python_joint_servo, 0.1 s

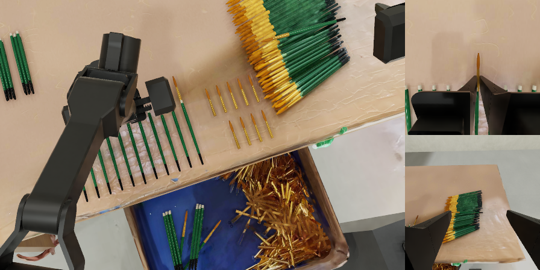R joints 0 70 75 -45 0 1, 352 -308 280, 77 1 -64, 0 -100 -2, 86. L joints -27 123 91 -45 -7 -26, 419 120 15, 26 0 -97, -1 -100 0, 2. Camera 138 58 805, 23 -8 -97, -32 -95 0
right.servo_j([0.003, 1.213, 1.302, -0.780, -0.008, 0.014])
right.gripper.move(0.086)
left.servo_j([-0.472, 2.154, 1.597, -0.782, -0.118, -0.447])
left.gripper.move(0.002)

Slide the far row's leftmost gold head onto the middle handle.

left.servo_j([-0.473, 2.151, 1.592, -0.780, -0.118, -0.448])
left.gripper.move(0.017)
